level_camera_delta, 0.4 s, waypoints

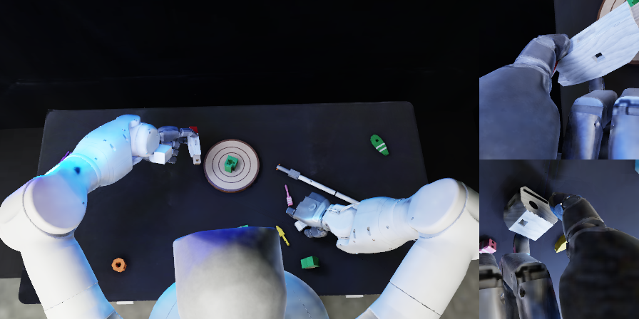R 171 1205 269, 0 100 0, 53 0 -85, 39, tips -49 -70 202, -48 -120 202, -26 -75 100, -5 -78 94, 13 -85 83. L -141 1083 481, 90 41 16, -41 91 -3, 35, tips -44 75 197, -45 119 198, -25 77 99, -4 79 94, 15 84 84. Camera 1231, -1 93 36, 100 1 0

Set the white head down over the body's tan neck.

R499508500500500500499 L500500500500500500465t500500500
